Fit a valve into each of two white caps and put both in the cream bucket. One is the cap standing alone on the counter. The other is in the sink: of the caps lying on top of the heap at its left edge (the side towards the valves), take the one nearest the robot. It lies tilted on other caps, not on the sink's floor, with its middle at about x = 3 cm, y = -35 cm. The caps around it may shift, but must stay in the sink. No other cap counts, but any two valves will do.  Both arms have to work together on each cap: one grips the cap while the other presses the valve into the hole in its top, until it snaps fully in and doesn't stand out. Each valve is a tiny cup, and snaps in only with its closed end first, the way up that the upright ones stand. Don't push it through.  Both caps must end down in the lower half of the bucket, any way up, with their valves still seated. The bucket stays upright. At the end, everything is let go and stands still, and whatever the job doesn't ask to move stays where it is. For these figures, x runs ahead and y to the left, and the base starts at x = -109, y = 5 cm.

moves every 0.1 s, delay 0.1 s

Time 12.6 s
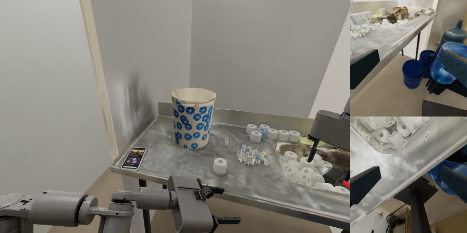C525 R632601360500600499555499417094e649546301 L545617337592534520521501402094e403592313 E500526

B519499507
B519499507
B519499508
B519499508
B518499508
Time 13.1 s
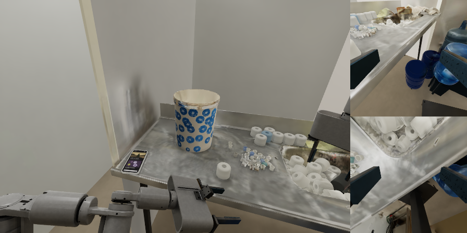C526 R628606360500600499555499416094e645552301 L541622338592534519521501402094e398597314 E500526

B518500508
B518500507
B519499507
B519499507
B519499507
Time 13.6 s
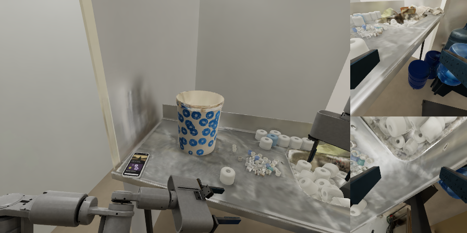C525 R627603366500600499555499416094e644548307 L540618344592534519520501402094e398593320 E500526

B519499508
B519499508
B519499508
B519499508
B519499507
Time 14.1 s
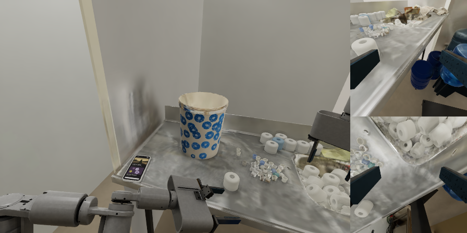C526 R630602361500600499555499416094e647548302 L543618339592534519520501402094e401593316 E500526

B519499507
B519499507
B519499507
B519499508
B518499508
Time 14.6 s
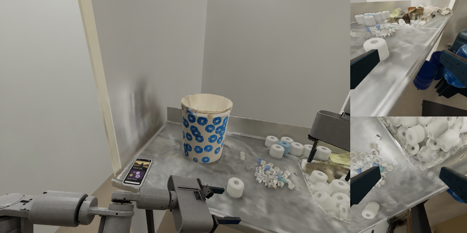C526 R628600359500600499554499416094e645546301 L541616338592534519520501402094e398591315 E500526

B518499508
B518499507
B519499507
B519499507
B519499508
